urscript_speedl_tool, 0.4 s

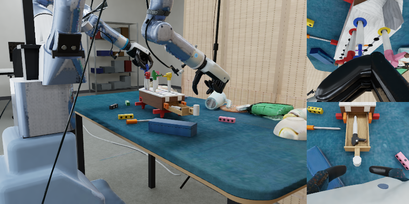R 169 133 908, -28 77 58, 90 0 43, 39, tips -7 92 120, -23 122 145, -25 79 89, -39 79 74, -58 82 68. L -31 72 1261, 47 74 -48, 68 5 73, 15, tips 2 99 116, 24 112 142, 24 77 86, 39 75 74, 56 75 66. Camera 266, 0 18 98, 100 0 0

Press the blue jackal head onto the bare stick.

speedl(in_tool([0.000, 0.000, 0.000, 0.00, 0.00, 0.00]), a=5) # right
rq_move(143) # right
set_thumb([0.000, 0.000, 0.000]) # right
set_index([0.000, 0.000, 0.000]) # right
set_middle([0.000, 0.000, 0.000]) # right
set_ring([0.000, 0.000, 0.000]) # right
set_little([0.000, 0.000, 0.000]) # right
speedl(in_tool([0.013, 0.000, 0.013, 0.00, 0.00, 0.00]), a=5) # left
rq_move(255) # left
set_thumb([0.000, 0.000, 0.000]) # left
set_index([0.000, 0.000, 0.000]) # left
set_middle([0.000, 0.000, 0.000]) # left
set_ring([0.000, 0.000, 0.000]) # left
set_little([0.000, 0.000, 0.000]) # left
